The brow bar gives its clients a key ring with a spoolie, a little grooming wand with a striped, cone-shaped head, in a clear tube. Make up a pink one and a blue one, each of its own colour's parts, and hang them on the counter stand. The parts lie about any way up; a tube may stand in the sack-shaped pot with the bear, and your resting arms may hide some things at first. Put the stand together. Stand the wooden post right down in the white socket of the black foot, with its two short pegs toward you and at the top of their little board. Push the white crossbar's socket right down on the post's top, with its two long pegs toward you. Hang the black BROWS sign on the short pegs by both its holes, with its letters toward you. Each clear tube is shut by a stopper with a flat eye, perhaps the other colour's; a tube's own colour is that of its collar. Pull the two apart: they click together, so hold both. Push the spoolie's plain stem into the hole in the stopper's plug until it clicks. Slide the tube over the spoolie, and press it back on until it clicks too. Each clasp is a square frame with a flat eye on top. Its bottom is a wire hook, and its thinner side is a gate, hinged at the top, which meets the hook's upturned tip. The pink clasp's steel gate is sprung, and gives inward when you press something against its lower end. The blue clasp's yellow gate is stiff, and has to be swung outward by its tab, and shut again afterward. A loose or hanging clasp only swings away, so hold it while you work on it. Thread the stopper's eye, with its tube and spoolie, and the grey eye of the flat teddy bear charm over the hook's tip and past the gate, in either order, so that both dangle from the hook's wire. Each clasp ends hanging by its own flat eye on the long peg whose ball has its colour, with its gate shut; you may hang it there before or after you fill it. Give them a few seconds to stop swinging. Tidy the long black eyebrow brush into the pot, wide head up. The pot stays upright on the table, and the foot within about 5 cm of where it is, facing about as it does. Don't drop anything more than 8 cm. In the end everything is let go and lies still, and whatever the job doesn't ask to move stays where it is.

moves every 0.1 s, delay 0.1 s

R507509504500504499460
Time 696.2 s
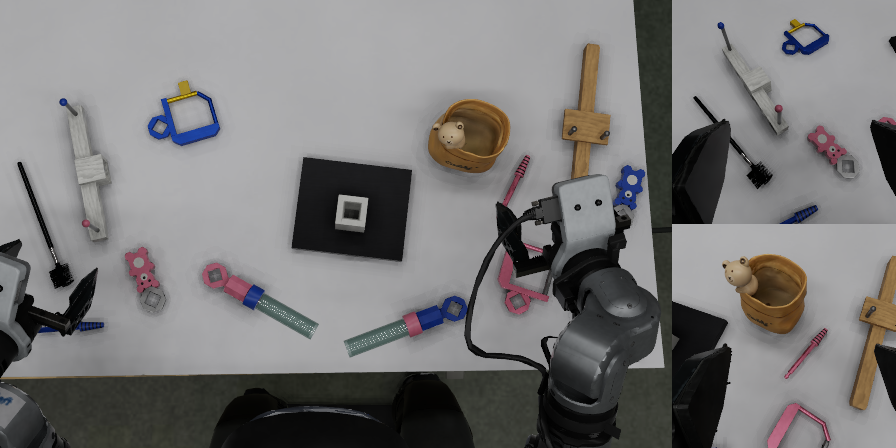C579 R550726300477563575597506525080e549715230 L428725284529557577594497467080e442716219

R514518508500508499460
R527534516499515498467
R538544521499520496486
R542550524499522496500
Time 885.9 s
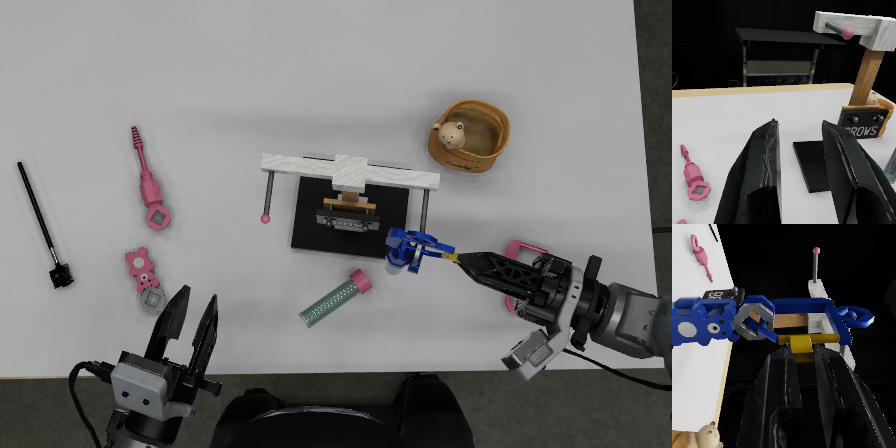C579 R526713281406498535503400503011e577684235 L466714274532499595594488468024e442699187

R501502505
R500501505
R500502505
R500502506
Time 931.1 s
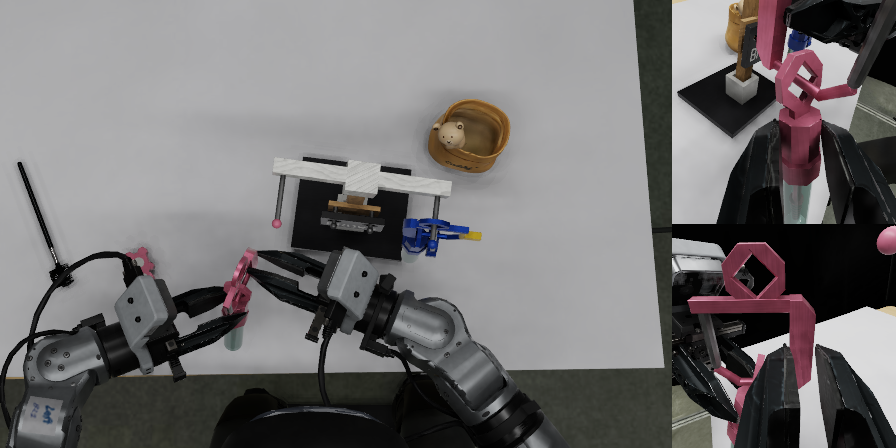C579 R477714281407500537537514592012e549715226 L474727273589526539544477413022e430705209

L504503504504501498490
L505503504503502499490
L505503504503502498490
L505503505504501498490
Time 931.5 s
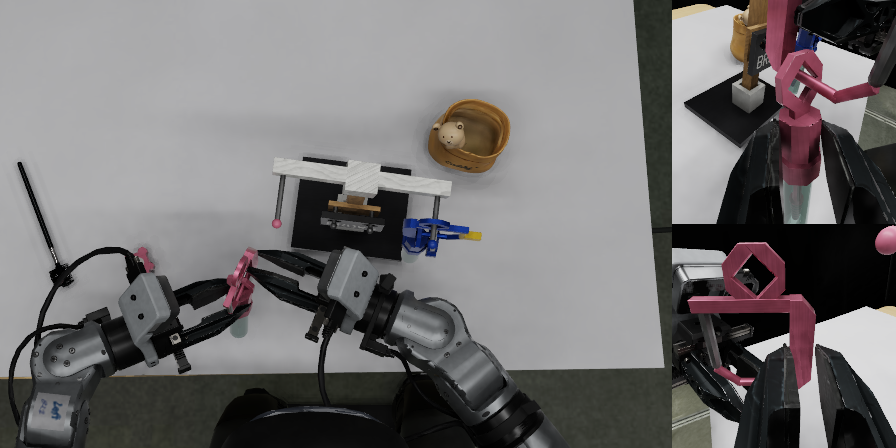C579 R477714281407500537537514592012e549715226 L475728275589523539544481412022e432707210

L504503504504501498490
L503502502
L502500500
L502500499
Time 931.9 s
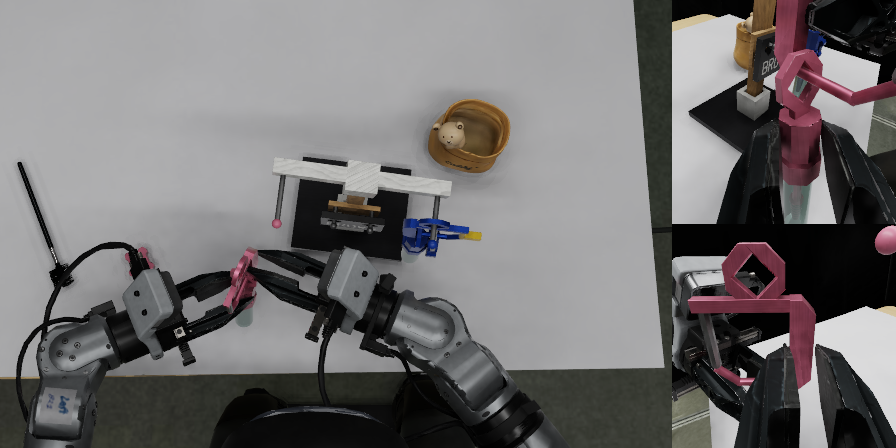C579 R477714281407500537537514592012e549715226 L476728276589520540544483412022e433709211

L502500498
L502500498
L502500498
L502500499
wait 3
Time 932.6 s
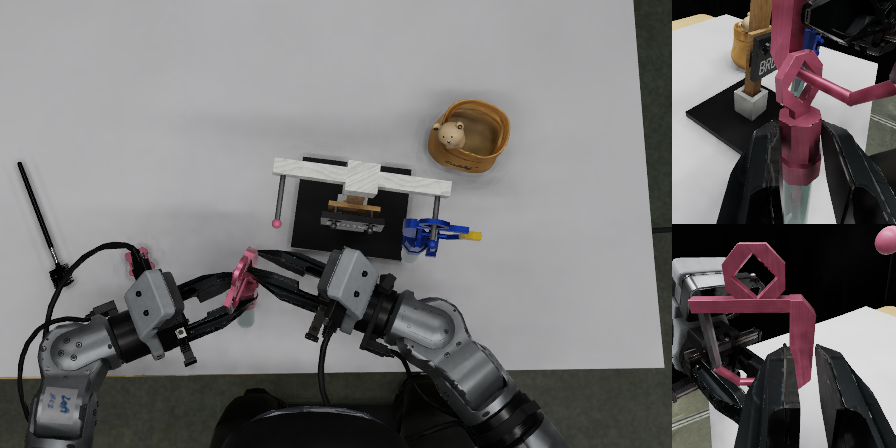C579 R477714281407500537537514592012e549715226 L476729276590520539543483411022e433709212

hold
L500500500500500500514
L499500500500500500512
L499500500500500500510
hold
L490499496
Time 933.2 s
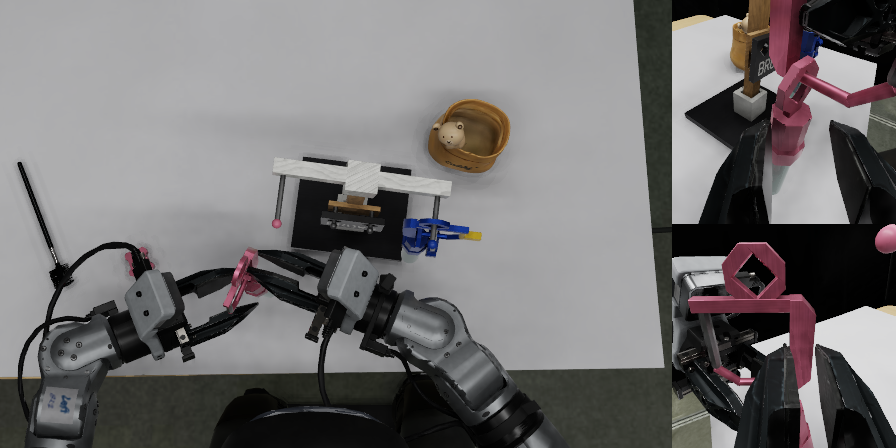C579 R477715281407500537537514592012e549715226 L476728276590519539542483411032e432708211

L481497492
L474494490
L473493490
L479498494503503504514
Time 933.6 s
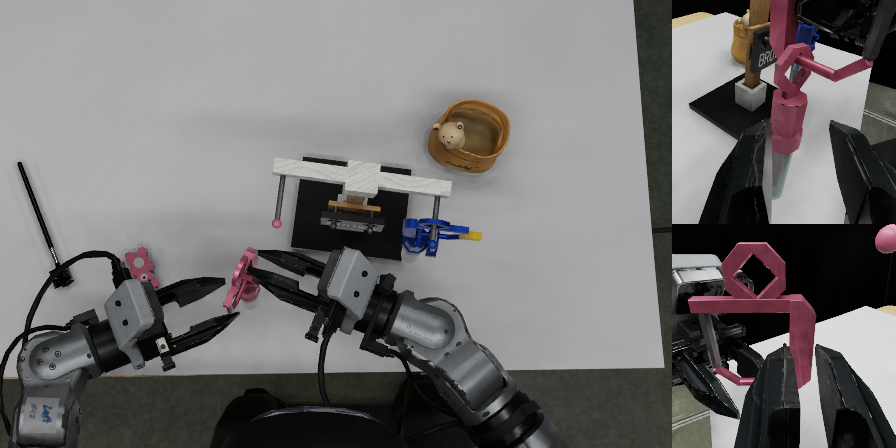C579 R477715281407500537537514592012e549715226 L469727273590520539542483411032e431706210

L484504497505508509514
L485511498509516516508
L482517497511522522500
L480521496512525525500
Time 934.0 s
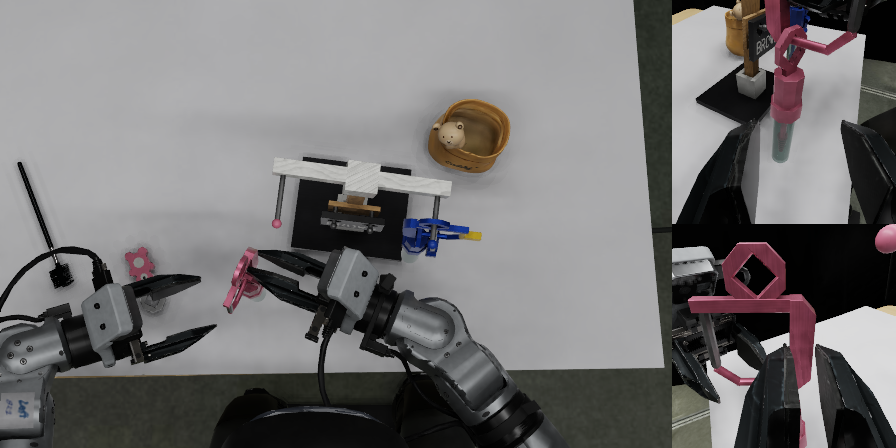C579 R477715281407500537537514592012e549715226 L464729272592530526528498404045e428705214

L479523495512526526500
L479523495512526525500
L479523495512526525500e490487524
L479522495512526526500e490485522
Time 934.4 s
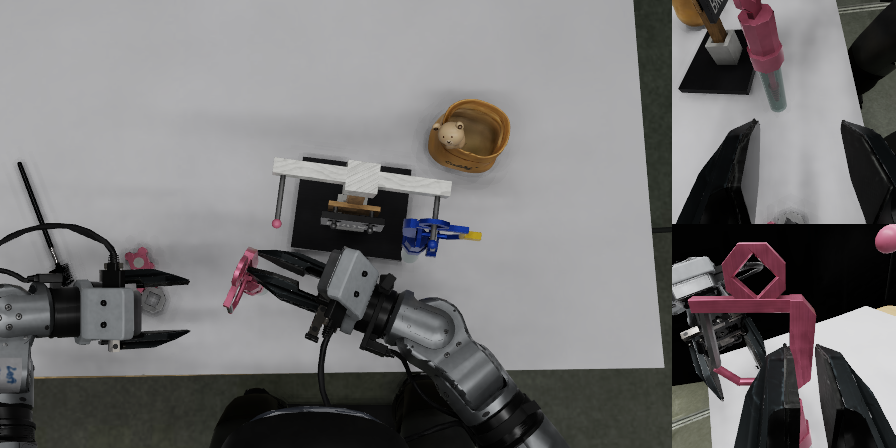C579 R477715281407500537537514592012e549715226 L458736272584555505494518402045e426703224

L479522494512526526500
L482520497512526525500
L481519499512526526500
L482518502513526527500
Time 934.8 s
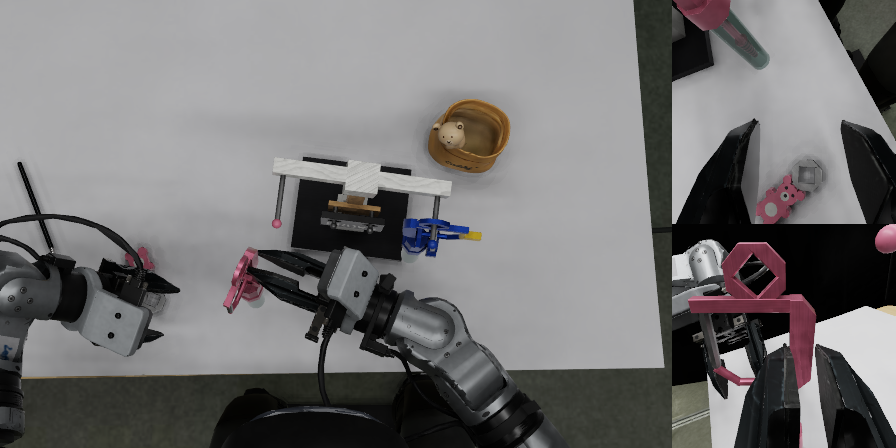C579 R477715281407500537537514592012e549715226 L452743271559580490452525416045e423699231

L484517503513525527500e495486513
L486515506513525527500e495485512
L488514507513526527500
L493514509512526526500
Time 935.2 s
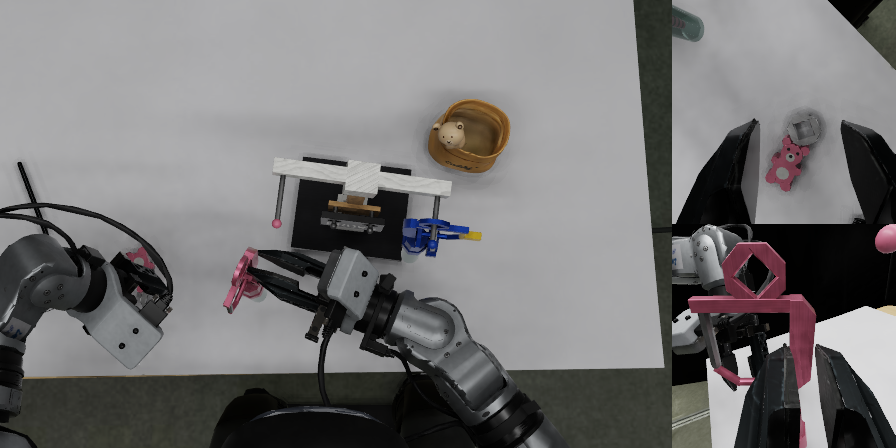C579 R477715281407500537537514592012e549715226 L448748272532594490426518436045e423696235

L491512511513525527500
L492509511512520522500
L492507509510516518500e501498506
L495503508506509510500e499495505
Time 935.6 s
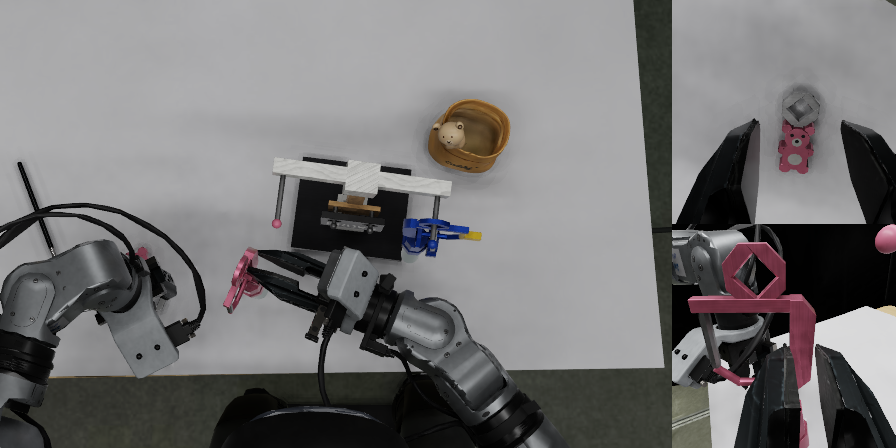C579 R477715281407500537537514592012e549715226 L446752275504600498408503460045e424697237

L497500505503504505500
L498500502
L498498503
L498498503
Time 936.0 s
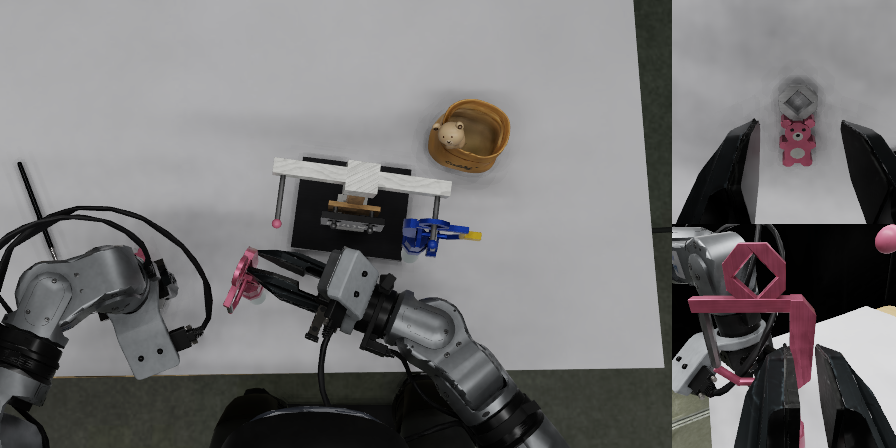C579 R477715281407500537537514592012e549715226 L445752276500600500407500464045e424696238

L498499503
L498499502
L499499502
L499499502
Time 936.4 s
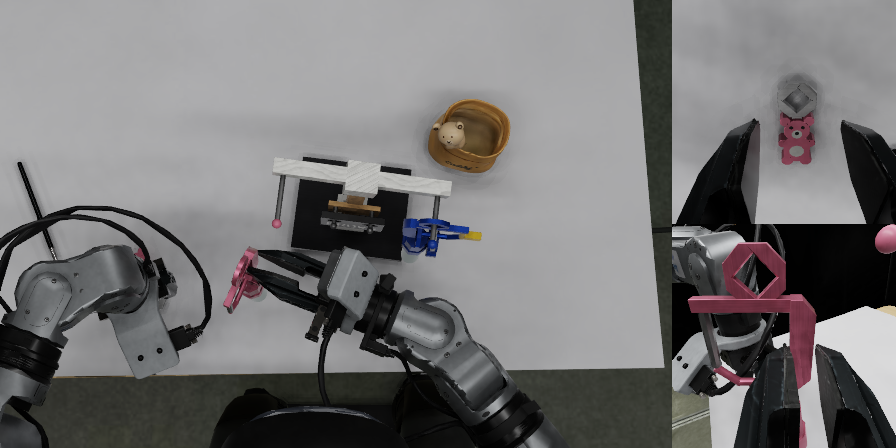C579 R477715281407500537537514592012e549715226 L445752276500600500407500464046e424696238

hold
hold
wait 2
L500507500
L500513500
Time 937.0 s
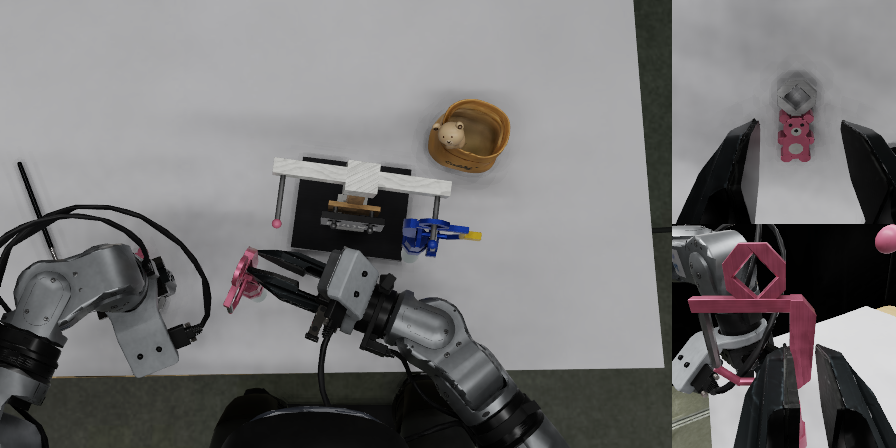C579 R477715281407500537537514592012e549715226 L445752276500600501407500463046e424697238

L500516499
L500515497
L500512496
L501511496
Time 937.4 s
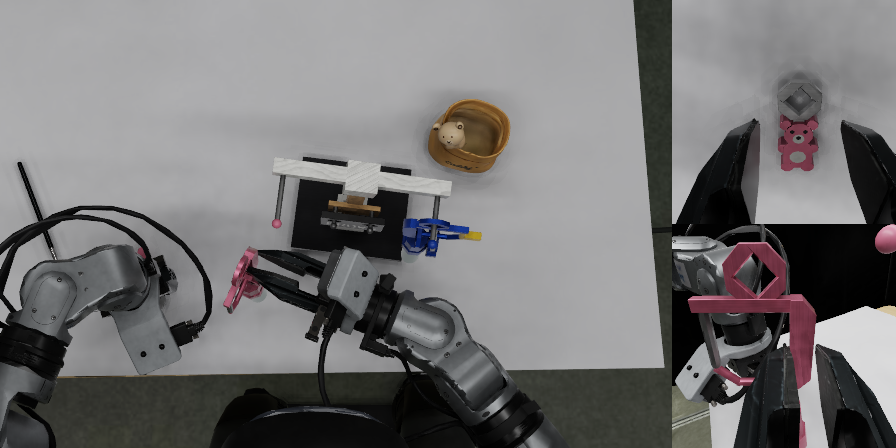C579 R477715281407500537537514592012e549715226 L445756277499600502407500463046e425698239

L501510496
L501511496
L501511496
L501510496
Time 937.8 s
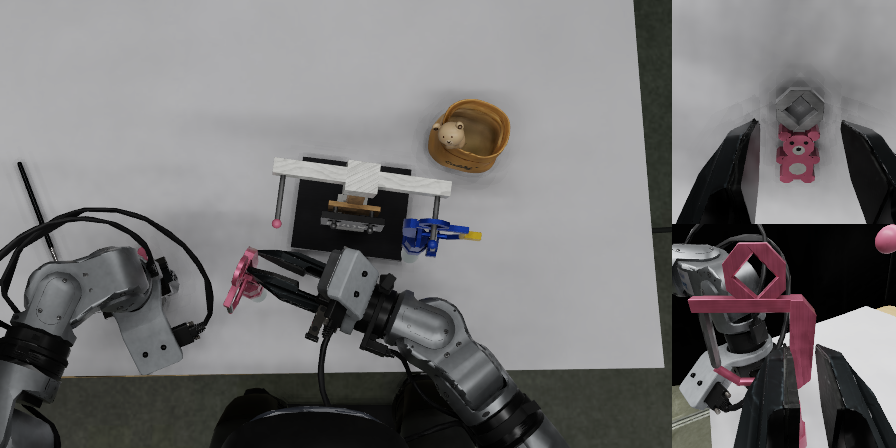C579 R477715281407500537537514592012e549715226 L444759277499600502407500462046e426699239

L501507496
L501504496
L502503496498500500460
L502503496498500500460
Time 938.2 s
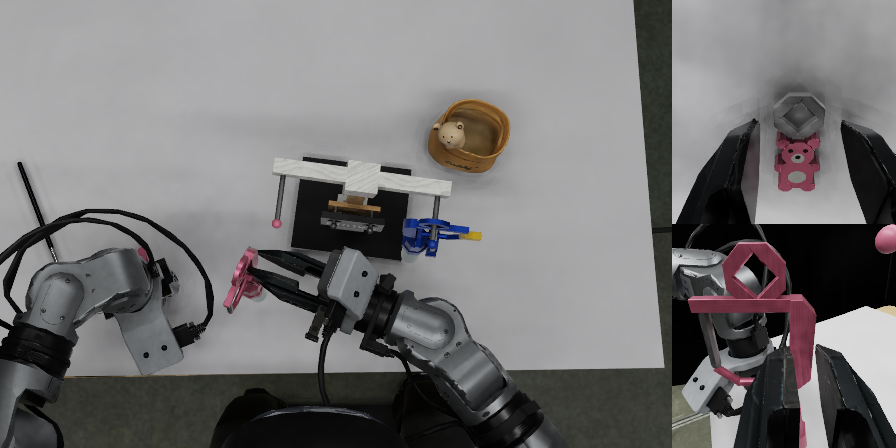C579 R477715281407500537537514592012e549715226 L444760277499600502407500462032e426700239

L502502496499500500468
L502502497499500499474
L502502497499500499474
L501502497499500499474
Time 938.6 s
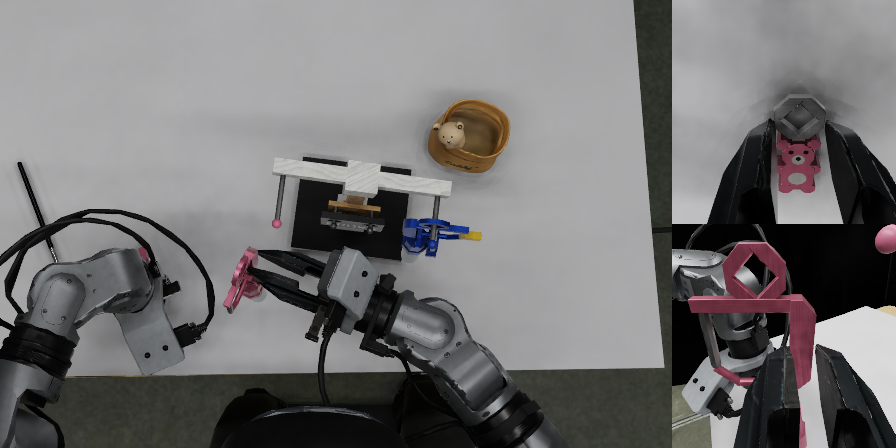C579 R477715281407500537537514592012e550714227 L444760277499600502407500462027e426700239

L501502497
L501502497
L501502497
L501502497
L501502497
L501502497
L501502497
L501502497
Re511495509 L501502497
Re520489519 L501502497
Re525484527 L501502497
R498499499e522482528 L501502497
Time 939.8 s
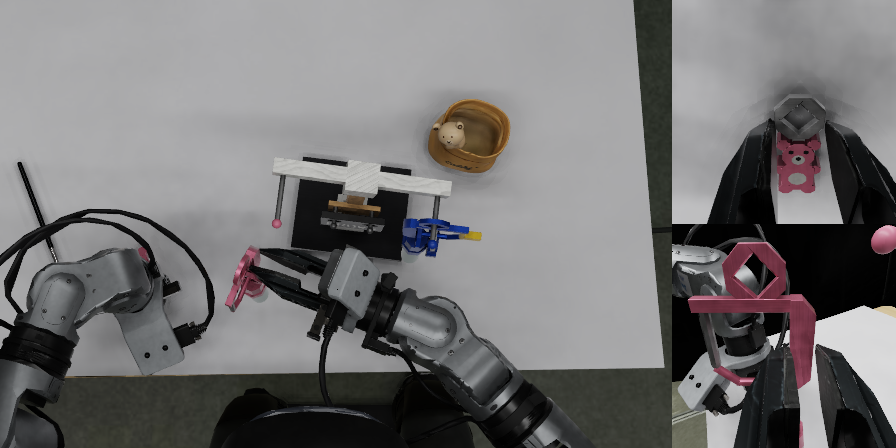C579 R477714281407500537537513592012e554712232 L444760277499600502407500462027e426700239

Re521478531 L501501497
R503502502e519475534 L501501497
R504503503e516472536 L501501497
R506504504498503499490e511470538 L501502497
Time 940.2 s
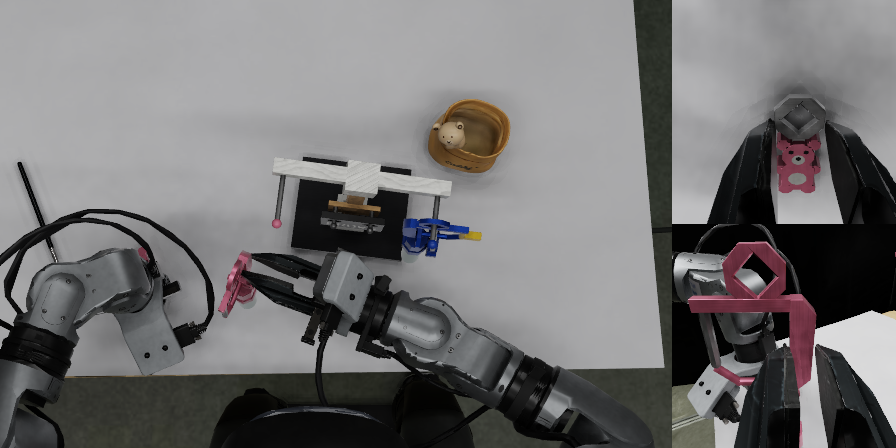C579 R476713280406499535535513593012e559706242 L444760277499600502408500462027e426700239

R507505506499503498490e506468539 L501502497
R508506507499503498490e501468538 L501501497
R508505507499504498490e495468537 L501501497
R508504507499504498490e490468537 L501501497
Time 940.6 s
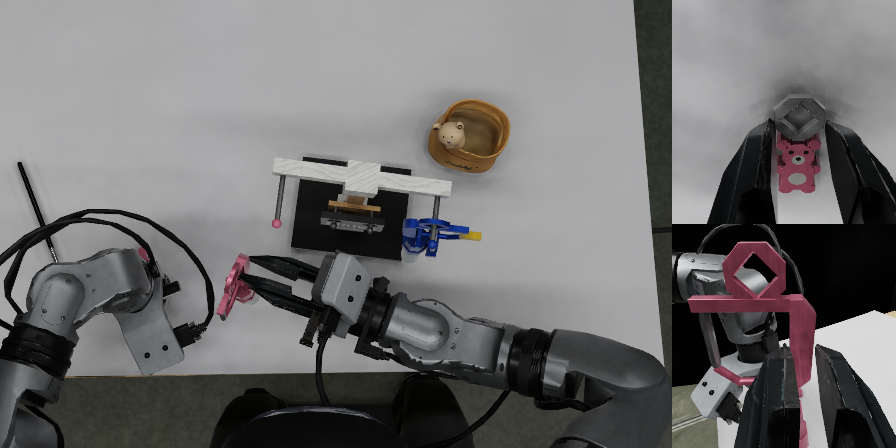C579 R475714279406498535535514593012e559698253 L444760277499600502408500462027e426700239

R508504507500503498490e486469535 L501502497
R508504508501503497490 L501501497
R507503508501503497490 L501501497
R505499507502502498490 L501501497
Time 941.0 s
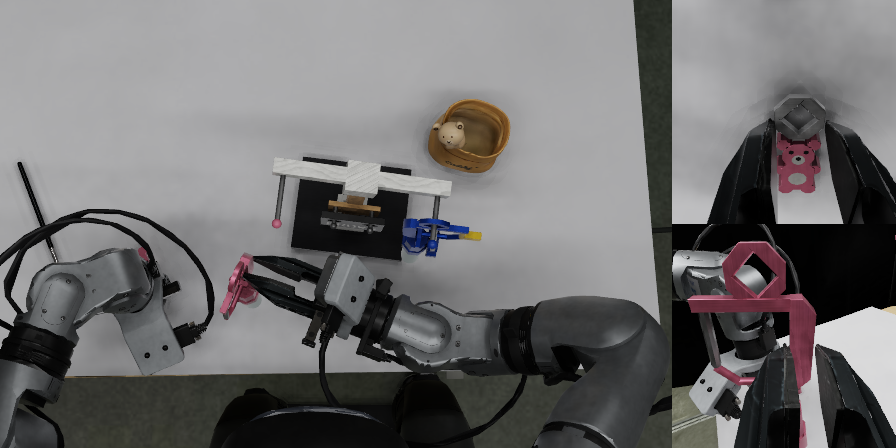C579 R477715280407501538537515592012e557692260 L444760277499600502408500462027e426700239

R502496505 L501502497
R501496504 L501501497
R500499502 L501501497
L501501497
